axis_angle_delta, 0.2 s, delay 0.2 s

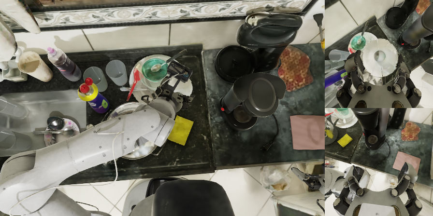R 257 -435 259, 75 34 -57, 41 -91 -2, 121. L 468 7 306, 62 -32 -71, -45 -89 0, 91. Camera 221 54 1073, 23 1 -97, 5 -100 0

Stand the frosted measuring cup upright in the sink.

left position: -3.4 11.6 0.6; rotation: -0.04 -0.09 0.99 8.2; gripper: 8.4
